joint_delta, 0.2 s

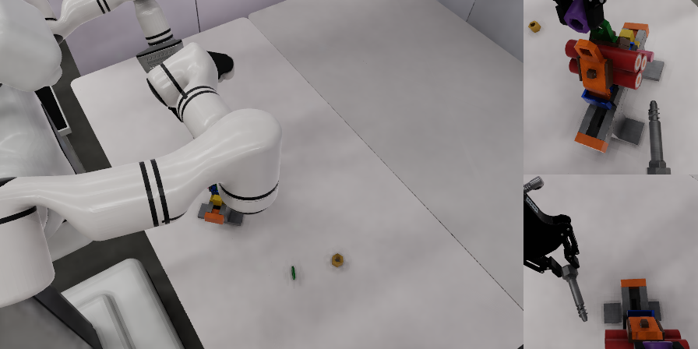R joints 79 85 -143 -99 66 66 49, 345 15 195, 27 27 -92, 71 -71 0, 26. L joints -30 -101 82 70 118 92 -71, 350 173 111, 6 -50 -86, -89 37 -27, 22. Camera 115 -540 935, 29 50 -82, 86 -51 0

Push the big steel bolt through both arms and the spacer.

R500500500500500500500487 L476506481474461487582487
